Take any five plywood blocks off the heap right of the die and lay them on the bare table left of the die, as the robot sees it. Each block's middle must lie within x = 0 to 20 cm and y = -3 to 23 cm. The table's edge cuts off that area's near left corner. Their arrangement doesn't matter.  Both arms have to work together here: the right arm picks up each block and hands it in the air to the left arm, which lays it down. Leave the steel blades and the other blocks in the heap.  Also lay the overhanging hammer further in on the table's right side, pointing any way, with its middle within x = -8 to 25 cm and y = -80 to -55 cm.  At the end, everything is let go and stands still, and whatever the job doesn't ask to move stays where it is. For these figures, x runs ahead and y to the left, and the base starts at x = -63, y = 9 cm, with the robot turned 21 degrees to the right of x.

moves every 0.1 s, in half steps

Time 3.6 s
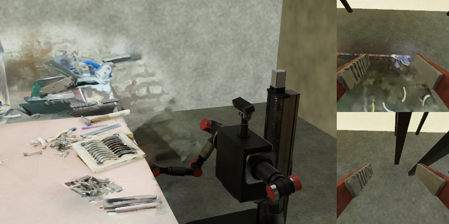C520 R431844769429567479470498595071e550804811 L512858585431569478470499595071e633807619 E500515

R498498506503498503500e502500507 B500500501
R493492521511494510500e504500527 L496494501
R488480536521490520500e508496551 L496494501
R492470544530482529500e513492576 L496496499
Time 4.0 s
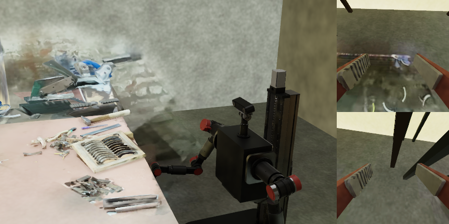C520 R429839774423561481465485593071e552803819 L512858585431569478469500595071e633807619 E500515

R503466541537474535500e518484597 L496496499
R522468530539466536500e524474613 L498496499
R546478513541456535500e527460623
R578496499542448533500e529444628
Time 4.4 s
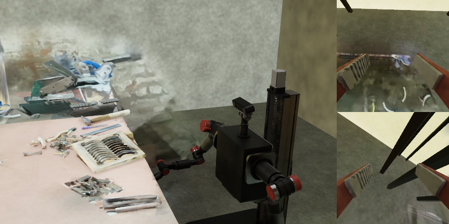C520 R437832777415543471450449570071e557796842 L512858585431569478469500595071e633807619 E500515

R615518490538442525500e530426630
R652538487535438516500e529412623
R682552497529438508500e528400613
R705558511524440497500e526390599
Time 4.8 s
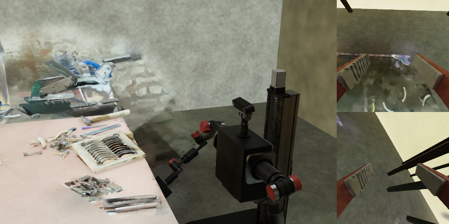C520 R473840773431544443433431529071e563777868 L512858585431569478469500595071e633807619 E500515

R711552526518444489500e519388582
R704538538513452485500e516392566
R685524547509460484500e513402549
R658512546506470483500e505414535
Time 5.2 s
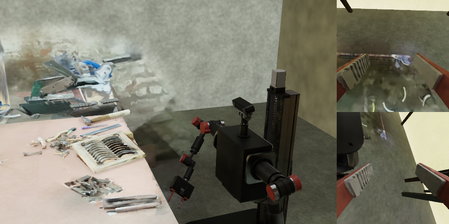C520 R516846779459554427422438497071e566756881 L512858585431569478469500595071e633807619 E500515

R613506542505482485500e503436524
R563502527503490491500e503464511
R519502513e501488504
R498504506
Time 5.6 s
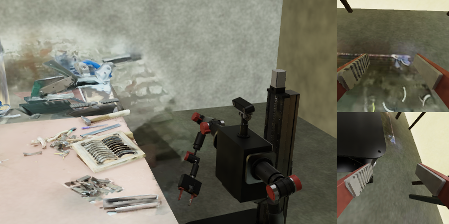C520 R529846783468557424418443492071e567748884 L512858585431569478469500595071e633807619 E500515

R496504505
R496504505
R496504505
R496504505
R497504503
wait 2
R482488503500498506500e499494502
R433450511497496520500e492476506
R377394520494492538500e486450510
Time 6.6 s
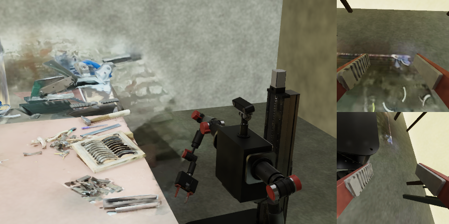C520 R519838785464553423425434490071e566744885 L512858585431569478469500595071e633807619 E500515

R342336526491488554500e485428512
R337284528491482566500e492410510
R358238522494476576500e504398506
R405216515499470580500e519392500
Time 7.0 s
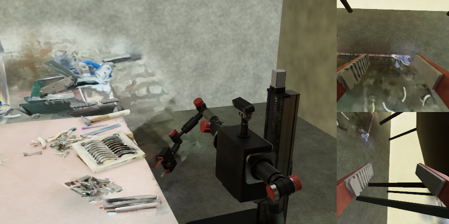C520 R487789790457526414470406487071e565725886 L512858585431569478469500595071e633807619 E500515

R460216508501464578500e534394494
R506238500507464574500e544404487
R543278491512466565500e554416482
R561328489516470554500e552434482
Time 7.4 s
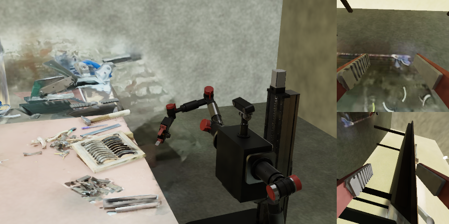C520 R490736789472512405526405481071e573706884 L512858585431569478469500595071e633807619 E500515

R558382492514478540500e546454484
R539434496509486524500e529474489
R515478499502496507500e509492497
hold
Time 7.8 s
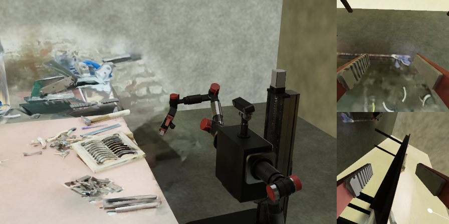C520 R497724788479513403541411479071e579700882 L512858585431569478469500595071e633807619 E500515

hold
hold
hold
L484486511501502503500e490500499
L441440544508510509500e463500490
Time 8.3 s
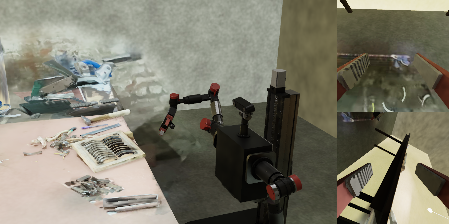C520 R497724788479513403541411479071e579700882 L510855587430569480471498596071e630806618 E500515

L395380587516520516500e429496479
L370320631518534521500e398488470
L374272675517550525500e375476464
L412248711513564525500e365460461
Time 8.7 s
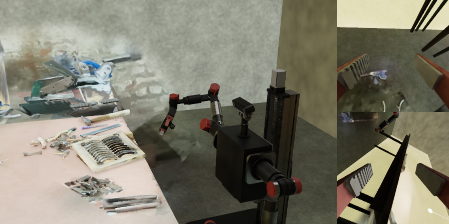C520 R497724787479513403541411479071e579700882 L485814620419557512503483598071e609802612 E500515

L471242731502576524500e364444460
L533262727488582523500e367428463
L588308703474582521500e380418468
L621360661466578520500e395414473
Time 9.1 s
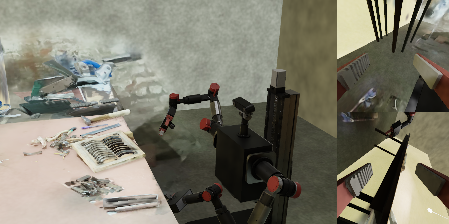C520 R497724788479513403541411479071e579700882 L495768667432550554561498579071e583788605 E500515

L625412616463566517500e418422479
L604450573468548513500e439436486
L564478534478528508500e467460493
L522492510492510504500e488484498
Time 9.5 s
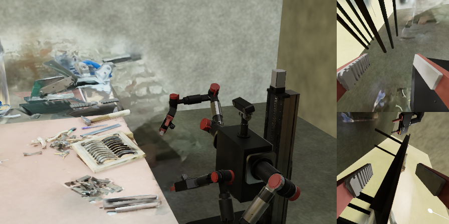C520 R497724788479513403541411479071e579700882 L514758681446556563582517555071e571776602 E500515

hold
hold
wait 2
L494484498501500503500e492490497
L483438494506502508500e479468495
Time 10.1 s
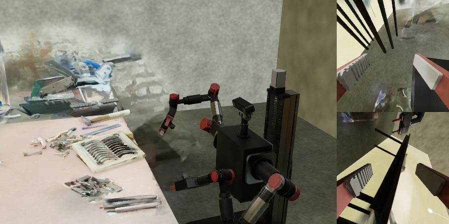C520 R497724788479513403541411479071e579700882 L513755680446555563582518555071e569774601 E500515

L474378489514504515500e461442491
L475322485520504522500e451416488
L496286488525510527500e449398489
L524268491527516532500e456390494
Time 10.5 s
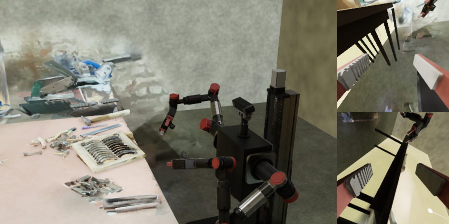C520 R497724788479513403541411479071e579700882 L510716677442534574581523553071e560756599 E500515

L553268493527518532500e463390496
L571292495524520529500e473398499
L573342497517518525500e483420501
L553406499509512516500e491452501
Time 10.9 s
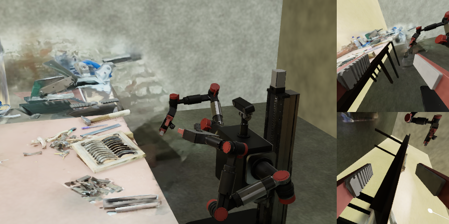C520 R497724788479513403541411479071e579700882 L524676676448511585583532547071e555738599 E500515

L522466499504506506500e497482501
L503494499
hold
hold
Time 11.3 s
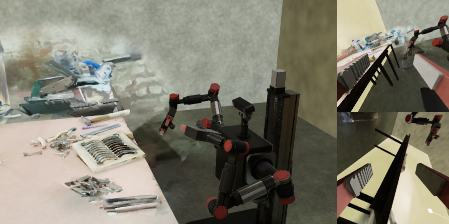C520 R497724788479513403541411479071e579699881 L525674676449509586583532545071e555735599 E500515

hold
R501488503506500500500 L499490496497498497472
R503478505515500499500 L497480491494498494472
R504476508517500499500 L499476489492498493481
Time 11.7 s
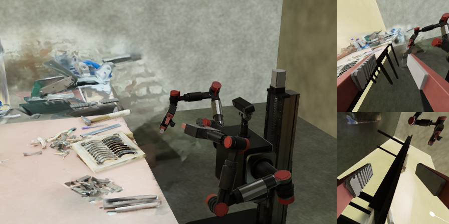C520 R497721788479518404540412475071e580695880 L525672676449512585584531545050e555732598 E500515

R504476508515500499500 L500476487492498493493
R503480505509500497500 L499480491496498494500
R503480505511500498500 L498482493496498494500
R504476508515498499500 L497478491494498494500e491466527
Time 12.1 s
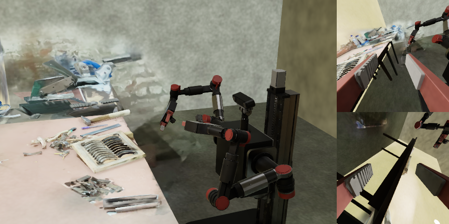C520 R498717790480529406539415465071e581682877 L525668673449519584584529545044e555722597 E500515

R504472508515498499500 L498472489494498492500e490460528
R504472508516500497500 L499472489494498492500
R503480505511500498500 L498480493496498494500
R503480505511500499500 L498480493496500494500
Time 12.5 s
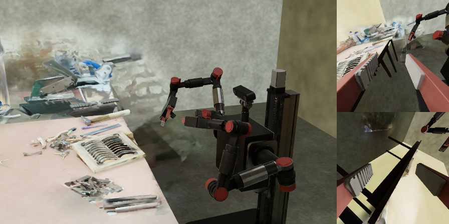C520 R498712791480538410539418457071e581668874 L524663671449525582585527545044e554713600 E500515

R504476508513500498500 L499478489494498494500
R504470508515500499500 L498472489494498494500
R504470508515500499500 L498472489494498492500
R503480505511500498500 L499482491496498494500
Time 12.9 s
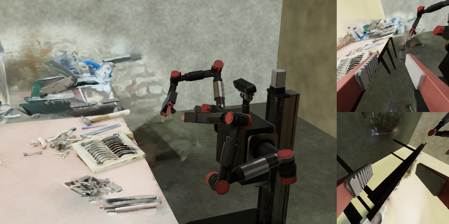C520 R499707793481548414538423449071e581654871 L524659669449531580586524545044e555704598 E500515

R503480505511500498500 L499480491496498494500
R504476508513500498500 L498478489494498492500
R504470508515500499500 L498472489492498491500
R504470508516500497500 L498472489492498493500
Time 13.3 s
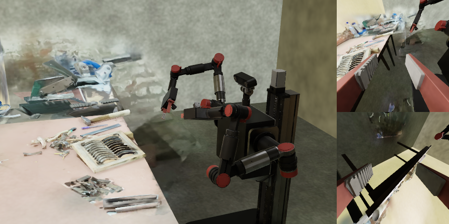C520 R500703794482557420536428441071e581642868 L523655666450538578586522546044e555696598 E500515

R503480505511500498500 L500480494496500494500
R504480506511500499500 L500480494496500494500
R504476508513500498500 L498476489494498494500
R504470508516500497500 L498474487494496492500
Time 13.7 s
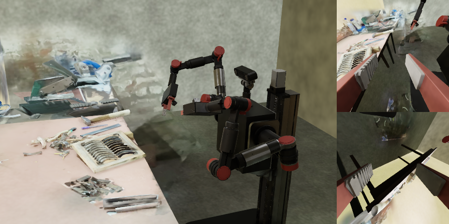C520 R501698796483564425535433434071e580629865 L523651664451543576587519546044e555688598 E500515

R504470508516500497500 L498474489494498492500
R503480505511500499500 L498482493496500494500
R503480505511500499500 L498480493496498494500
R504476508513500498500 L499476489494498494500
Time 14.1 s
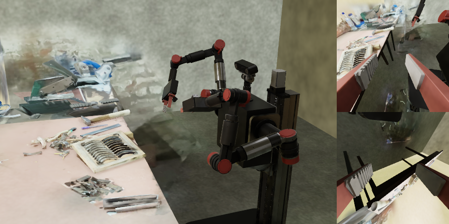C520 R502695797484571431535439429071e580619861 L523648662452547574587517546044e555681597 E500515

R503472509515500499500 L498472487492498493500
R505472510518500498500 L498474489492498491500
R504480506511500498500 L498480493496498494500
R503478505509500499500 L499480491496498494500
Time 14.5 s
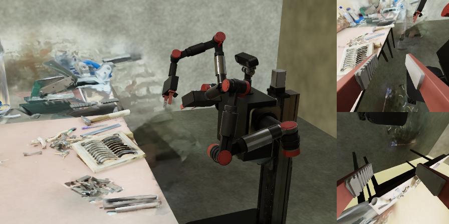C520 R502689798485578440534447422071e579603855 L522643660454554570587515546044e555671597 E500515

R504476508513500498500 L499478489494498492500
R504470508516500497500 L498472489494498492500e494456519
R504470508516500497500 L498472489494498494500e494454519
R503480505511500499500 L499482496495500496500
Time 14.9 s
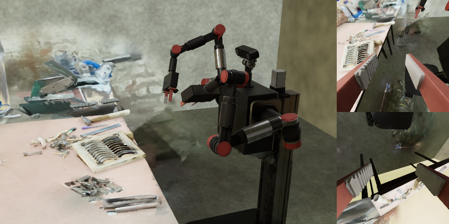C520 R503684800486584448533455417071e577591850 L522638658456559567587512547044e554662599 E500515

R503480505511500499500 L499482491496498494500
R504476508515500499500 L498478489494498492500
R505470510516500497500 L498472489492498491500
R505470510516500497500 L498472489492498491500e498452506
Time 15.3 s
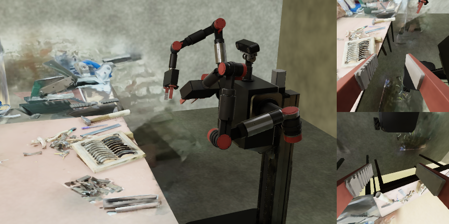C520 R504680802487590458532463413071e576580844 L521634655459565564587509548044e554655600 E500515

R503480505511500499500 L500480494495500496500
R503480505511500499500 L501480492497498497500
R504476508513500498500 L498478489494498492500
R504470508516498497500 L498472489492498491500
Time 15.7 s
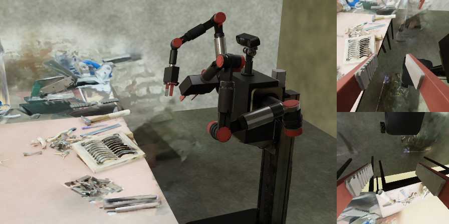C520 R505675803488593466532471410071e574569838 L521630653461569561587507548044e554648601 E500515

R504470508516500497500 L498472489492498491500
R504480506511500499500 L498480493496498494500
R504480508511500499500 L499480491497498497500
R504474508513500498500 L499478489494498494500e497464509
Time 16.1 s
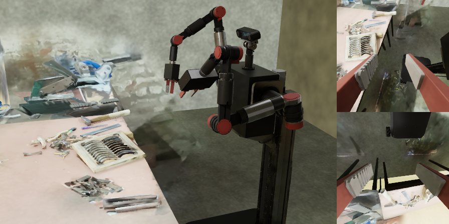C520 R506671805489596474532479408071e573560832 L521627651463573558587505549044e554641600 E500515

R504470508516500497500 L498474489492498491500e497456509
R503470509516500497500 L498472489494498492500
R502480507511498499500 L499482491496498494500
R503480505511500499500 L499482491495500496500
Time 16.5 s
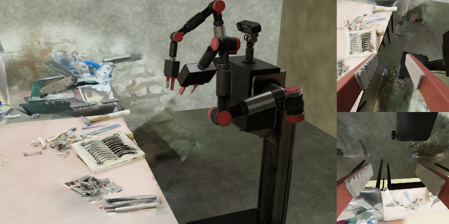C520 R506666807491598485532489406071e570549824 L520622649467578553586503550044e553632601 E500515

R504474508516500497500 L499478489494498494500e497464508
R506470508516500497500 L499472489494498492500e498456506
R506470508515500499500 L498472489494498492500
R502480507511500499500 L499480491496498494500
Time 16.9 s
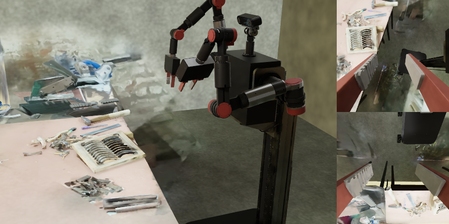C520 R507661808492600496532499405071e567540815 L520617646470582549586500551044e553625602 E500515

R501492503 L501492498
Le492504523
Le492504523
hold
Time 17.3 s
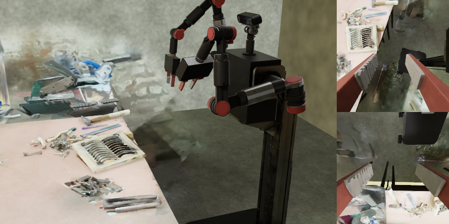C520 R507660808492600497532500405071e567539814 L520617646471582549586500552044e552624605 E500515

hold
E457667
E457667
E485621
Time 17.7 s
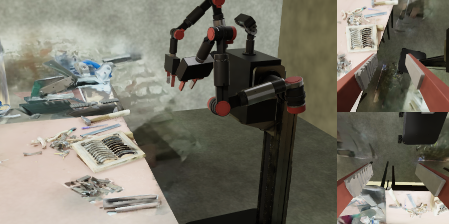C520 R507660808492600497532500405071e567539814 L520617646471582549586500552044e552624604 E492538

E499551
E500510
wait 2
B505500501
B510500502
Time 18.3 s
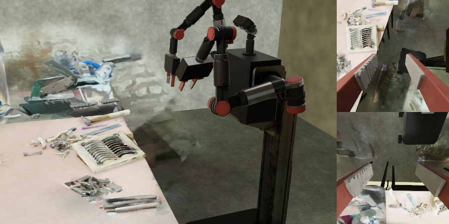C520 R507660808492600497532500405071e566539813 L520617646471582549586500552044e552624604 E491549

B515500502
B517500502
B518500503
B518500503
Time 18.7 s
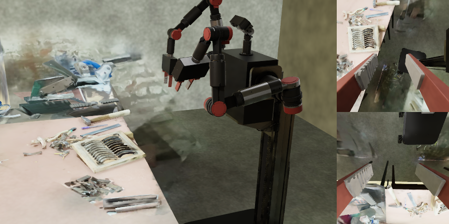C520 R503660807492600497532500405071e562539812 L516617644471582549585500552044e548624603 E491549

B518500503
B518500503
B518500503
B518500503
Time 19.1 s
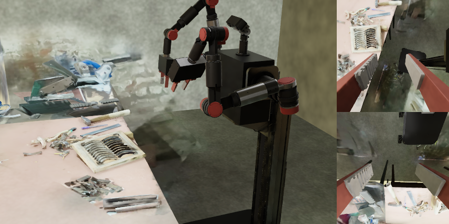C520 R497660805492600497532500405071e557539810 L512617642470582548585500552044e544624601 E491549

B518500503
B518500503
B518500503
B518500503
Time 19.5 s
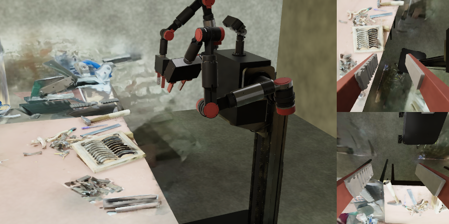C520 R492660802492600497533500406071e552539808 L508617640470582548585500553044e540624599 E491549

B518500503
B519500503
B519500503
B519500503
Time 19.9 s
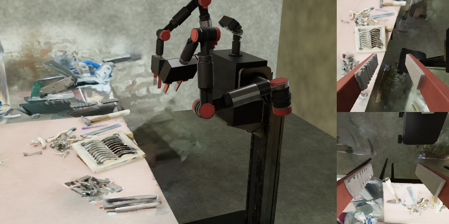C520 R487660800492600497533500406071e547539807 L503617638470582548585500553044e536624597 E491549

B518500503
B518500503
B518501503
B518501503
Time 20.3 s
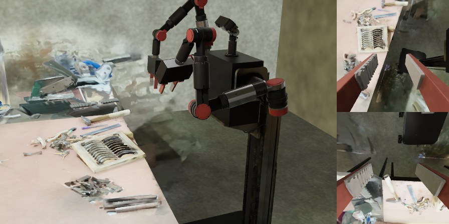C520 R482660798492600497534500406071e541539805 L499617636470582548584500554044e532624595 E491549

B518501503
B518501504
B518501504
B518501503
